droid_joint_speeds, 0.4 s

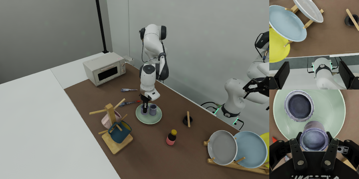R joints 21 28 17 -92 -9 120 -91, 553 -12 84, 0 0 -100, 74 67 0, 59. L joints 1 -46 2 -130 1 86 11, 297 458 351, 0 0 -100, -8 -100 0, 87. Camera 993 370 787, -49 -56 -66, -75 66 0

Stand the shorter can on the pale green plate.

[0.01, 0.06, -0.01, -0.06, -0.02, 0.11, 0.02, 0.78, 0.00, 0.00, 0.00, 0.00, 0.00, 0.00, 0.00, 0.01]
